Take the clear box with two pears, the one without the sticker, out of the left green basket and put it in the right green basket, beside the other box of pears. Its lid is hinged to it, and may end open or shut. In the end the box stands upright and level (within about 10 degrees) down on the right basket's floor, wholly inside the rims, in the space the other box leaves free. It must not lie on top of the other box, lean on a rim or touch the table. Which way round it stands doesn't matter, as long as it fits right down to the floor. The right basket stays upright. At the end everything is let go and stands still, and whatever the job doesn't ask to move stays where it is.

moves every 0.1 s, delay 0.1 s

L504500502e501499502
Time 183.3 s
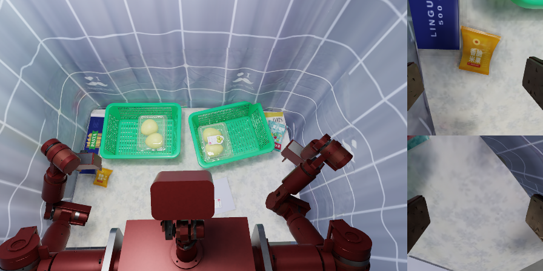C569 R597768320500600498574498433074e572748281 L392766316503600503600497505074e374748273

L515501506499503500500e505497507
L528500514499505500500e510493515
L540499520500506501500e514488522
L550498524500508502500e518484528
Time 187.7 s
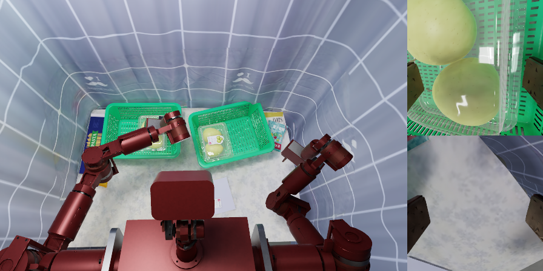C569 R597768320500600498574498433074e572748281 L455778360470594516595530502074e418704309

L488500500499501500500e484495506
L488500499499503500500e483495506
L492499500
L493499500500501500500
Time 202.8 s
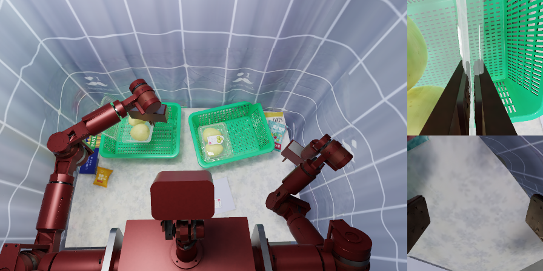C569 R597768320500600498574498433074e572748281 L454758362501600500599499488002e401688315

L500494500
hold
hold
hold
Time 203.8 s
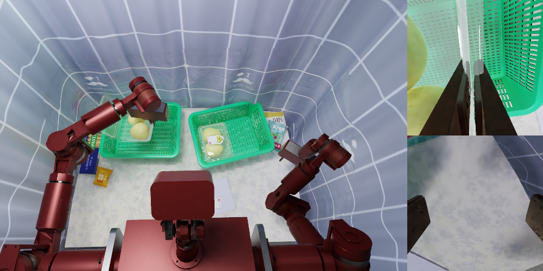C569 R594767323499600501585501447074e571748281 L454756362501600500599499488002e401687315

R480494514505474500500e497499501
R477493514506471500500e497499501
R475492514506468499500e496499501
R472491514506465499500e496498502
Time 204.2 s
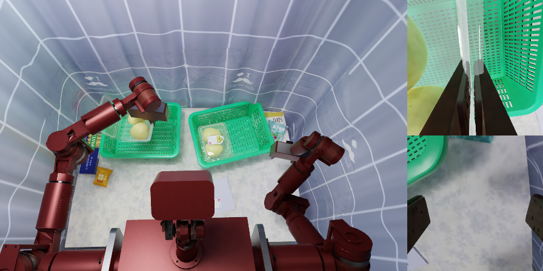C569 R584764328497600509599504487074e570748281 L454756362501600500599499488002e401687315

R469491513507463499500e496498502
R466491512507461498500e496499501
R464490510508460498500e496498501
R463490508508459498500e496499501
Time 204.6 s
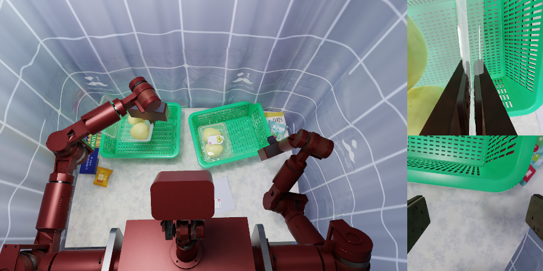C569 R570760334492598516589500545074e568747282 L454756362501600500599499488002e401687315

R462491505508458497500e496498501
R462491502509458496500e496499501
R462491500509458496500e496499501
R462491497508458496500e496498502
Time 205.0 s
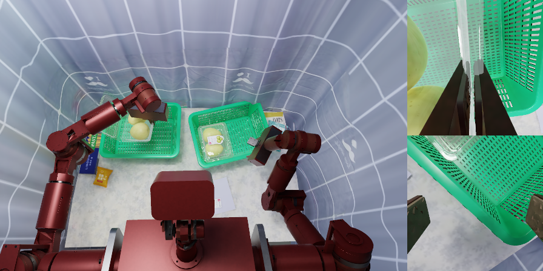C569 R553756335485597521542487590074e567747282 L454756362501600500599499488002e401687315

R463492495508459496500e496498502
R464493493509460497500e496499501
R466494490509462497500e497499500
R468495488508463497500e497499501
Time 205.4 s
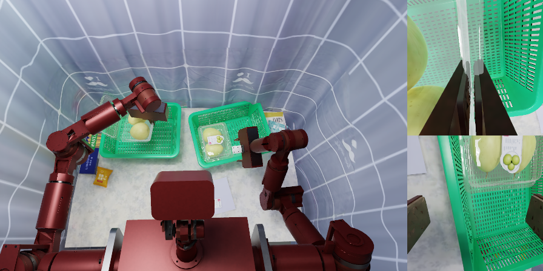C569 R537753332476595522480474594074e565746283 L454756362501600500599499488002e401687315

R471496488507465497500e497498501
R474496488507468497500e497499501
R476497487507471497500e498499501
R479498487506474498500e498500500
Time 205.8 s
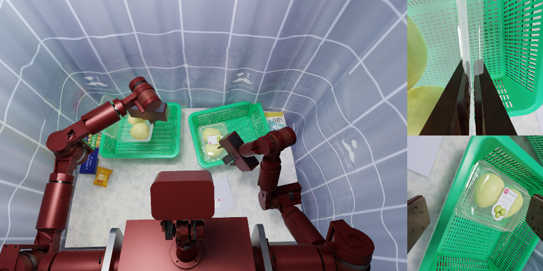C569 R525751326470594518435466568074e564745283 L454756362501600500599499488002e401687315

R483498488505477499500e498500500
R486499490505481499500e499500501
R489499492504485499500e499499501
R492500494502489499500e499499501
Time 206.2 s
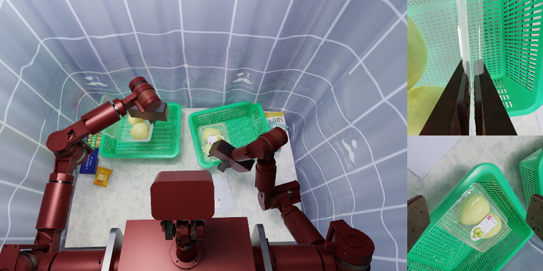C569 R518750321466593515416463540074e563745283 L454756362501600500599499488002e401687315

R495500497501494499500e499499501
R498500499e500500500
hold
hold
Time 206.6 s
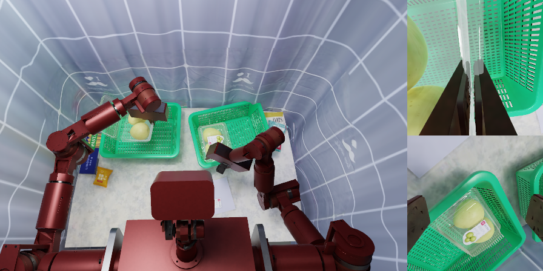C569 R517750319466593514413464533074e563745283 L454756362501600500599499488002e401687315

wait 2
L503500498501504500499e500500500
L512500494503513501499e503499500
L523501488505524503499e508499500
L532502481507535504499e512499499
L539502474509543504499e512498499
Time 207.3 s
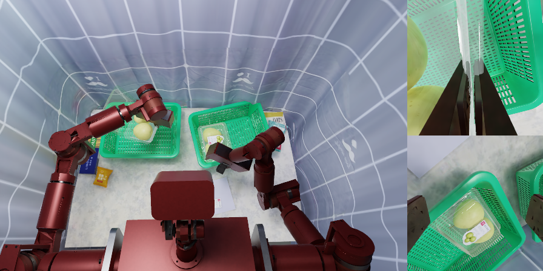C569 R517750319466593514413464533074e563745283 L461756358498600506592504461002e403686315

L543503467509548504499e514497499
L544504459509551505499e516498498
L541505453509551506499e517498498
L537505450508549506499e517498497
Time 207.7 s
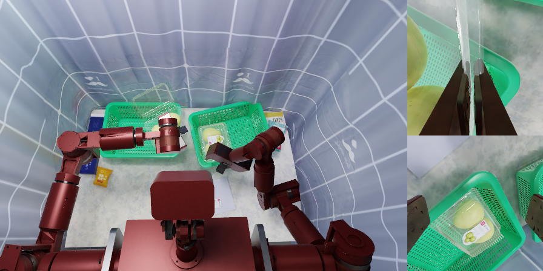C569 R517750319466593514413464533074e563745283 L479758343500598520540518410002e409686314

L531505451507545505499e514498498
L523505456505538504499e511498498
L516504465504529503499e508498498
L509502479502517501499e504499499
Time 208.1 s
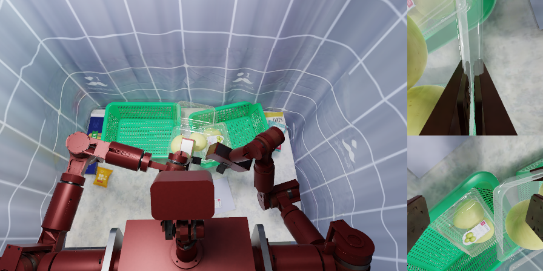C569 R517750319466593514413464533074e563745283 L492760323508596527476528407002e415685313

L503500493500505500499e501500500
hold
hold
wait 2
R499502500500500500460
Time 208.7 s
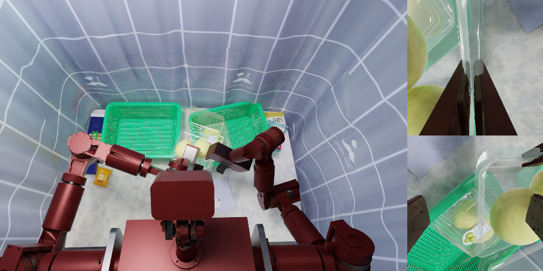C569 R517750319466593514413464533074e563745283 L494760319511596526467528410002e416685313

R498503500500500501460
R497505500500500501476
R496507500499500500486
R498505500499500500495
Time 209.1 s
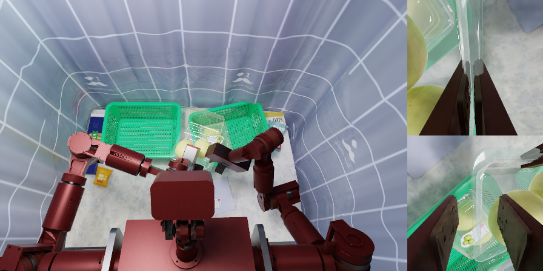C569 R515752320465593514413463533027e563746282 L494760319511596526467528410002e416685313

R499504500
R498506501
R498506501
R498505501
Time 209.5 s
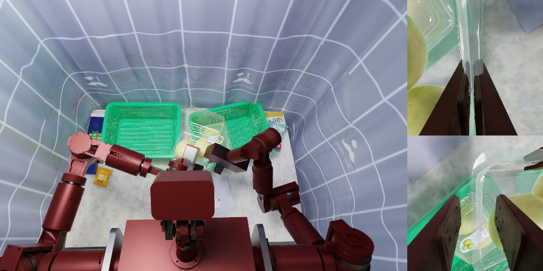C569 R514754320465593513413463533025e563747281 L494760319511596526467528410002e416685313

R498505501
R499505500
R499504500
R499504501
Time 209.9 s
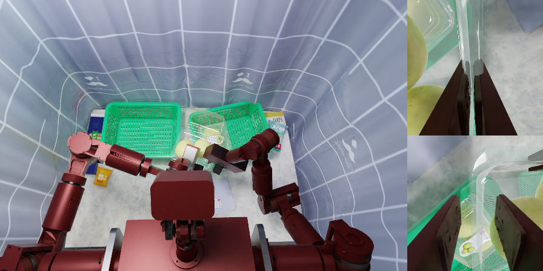C569 R514756320465593513413463533025e563748280 L494760319511596526467528410002e416685313

R499504501
R499503500
R499502500
hold
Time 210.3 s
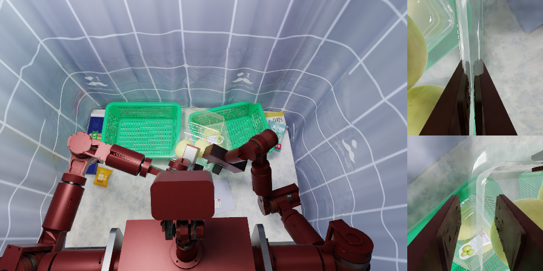C569 R513757320465593513413463533025e564748279 L494760319511596526467528410002e416685313

R500502500500500500495
R499503500500500500495
R499502500
R500502501
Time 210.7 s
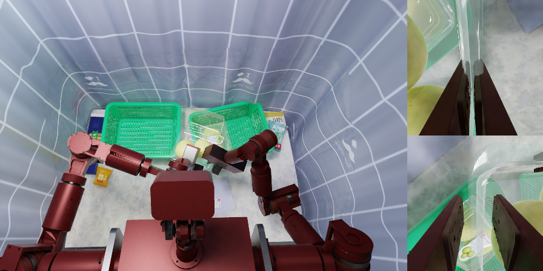C569 R513758320465593513413463533021e564749278 L494760319511596526467528410002e416685313

R499502501
R499502500
R499503500
R500503500
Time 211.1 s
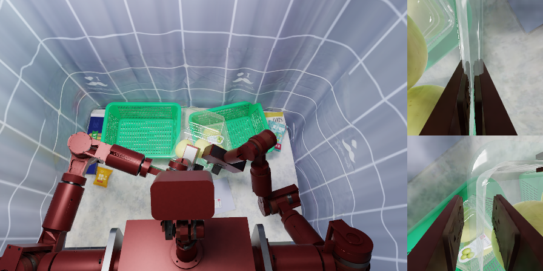C569 R513759320465593513413463533020e564749278 L494760319511596526467528410002e416685313

R500502500
hold
R500501500500500500479
R500501500500500500479
